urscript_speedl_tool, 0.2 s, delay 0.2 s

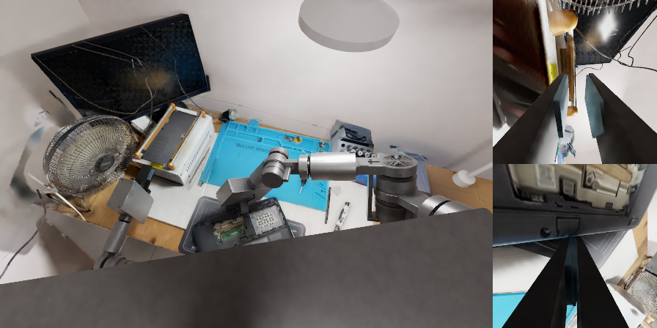R -57 741 267, -48 86 -14, -80 -50 -33, 0. L -313 652 351, 20 -1 98, 0 -100 -1, 17. Base. Head -9 60. Camera 769, 0 87 50, 100 0 0

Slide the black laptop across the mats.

speedl(in_tool([0.015, 0.011, 0.006, 0.01, 0.01, -0.05]), a=5) # right
rq_move(255) # right
speedl(in_tool([0.000, 0.000, 0.000, 0.00, 0.00, 0.00]), a=5) # left
rq_move(204) # left
set_base([0.000, 0.000, 0.00])
set_head([0.00, 0.00])
